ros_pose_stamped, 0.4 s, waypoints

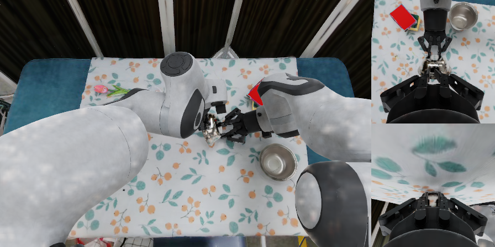R 535 -124 23, -8 76 -64, -99 -11 -1, 30. L 532 -53 132, 6 -26 -96, -99 -13 -2, 16. Camera 224 -1 843, 37 2 -93, 7 -100 1
right_pose: {position: {x: 0.5345, y: -0.1237, z: 0.0231}, orientation: {x: -0.677, y: 0.601, z: 0.314, w: 0.286}}
right_gripper: {position: 0.0300}
left_pose: {position: {x: 0.5323, y: -0.0530, z: 0.1325}, orientation: {x: 0.745, y: -0.653, z: 0.109, w: 0.082}}
left_gripper: {position: 0.0158}

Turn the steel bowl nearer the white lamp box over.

right_pose: {position: {x: 0.5369, y: -0.1242, z: 0.0253}, orientation: {x: -0.657, y: 0.574, z: 0.366, w: 0.322}}
right_gripper: {position: 0.0298}
left_pose: {position: {x: 0.5268, y: -0.0732, z: 0.1270}, orientation: {x: 0.749, y: -0.652, z: 0.087, w: 0.080}}
left_gripper: {position: 0.0164}
